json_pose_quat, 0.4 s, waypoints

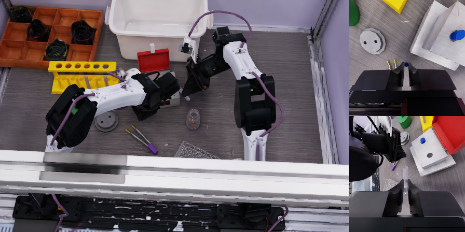R 369 -92 131, -17 84 -51, 87 -12 -48, 10. L 326 46 50, 45 31 -84, 59 -81 2, 11. Camera -391 -88 1284, 50 2 -87, 5 -100 0
{"right": {"position": [0.369, -0.092, 0.131], "rotation": [0.459, -0.723, -0.481, -0.188], "gripper": 0.010}, "left": {"position": [0.326, 0.046, 0.050], "rotation": [0.081, -0.910, -0.301, -0.272], "gripper": 0.011}}

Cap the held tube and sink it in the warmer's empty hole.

{"right": {"rotation": [0.459, -0.722, -0.481, -0.189], "gripper": 0.000}, "left": {"position": [0.355, 0.009, 0.127], "rotation": [-0.195, -0.946, -0.207, -0.157], "gripper": 0.000}}
